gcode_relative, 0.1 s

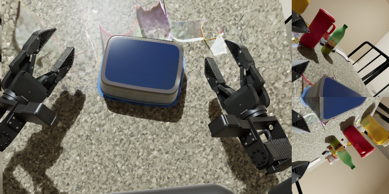R 430 -182 146, 92 33 -20, 36 -54 76, 60. L 452 169 147, 86 -49 -14, -41 -50 -76, 59. Camera 145 4 894, 23 -3 -97, -1 -100 2

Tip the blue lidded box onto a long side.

T1 G91 G1 X-5.0 Y4.0 Z-4.8 A-4.8 B-1.5 C2.4 S40.1
T2 G91 G1 X-2.5 Y-5.0 Z-4.8 A4.9 B-2.4 C-3.1 S39.9
